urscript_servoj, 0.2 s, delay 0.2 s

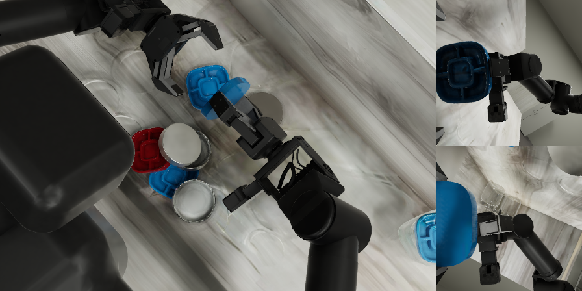R joints -17 -43 45 -98 92 -39 -32, 325 -1 202, 4 100 -9, -43 10 90, 89. L joints -6 28 -30 -73 11 -56 -59, 322 47 202, 0 -100 0, -84 0 -54, 107. Camera 145 -180 1201, 11 12 -99, 74 -68 0
servoj([-0.2949, -0.7423, 0.7795, -1.7148, 1.6117, -0.6753, -0.5621]) # right
rq_move(43) # right
servoj([-0.1006, 0.4962, -0.5278, -1.2754, 0.1927, -0.9693, -1.0226]) # left
rq_move(0) # left

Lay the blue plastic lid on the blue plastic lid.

servoj([-0.3080, -0.7190, 0.7965, -1.6806, 1.6874, -0.6343, -0.6753]) # right
rq_move(76) # right
servoj([-0.0995, 0.4919, -0.5419, -1.3139, 0.1947, -0.9002, -1.0160]) # left
